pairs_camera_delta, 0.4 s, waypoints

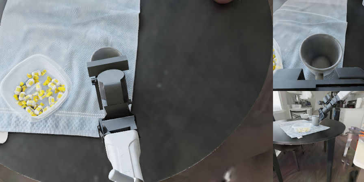R -69 -1 994, -18 -50 85, 98 -19 9, 13. Camera 1003, 0 -36 -93

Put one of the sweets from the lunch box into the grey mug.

position x=+4 y=-1 z=+7 rotation rx=+0.5 ry=+1.2 rz=+1.3 grip=+29
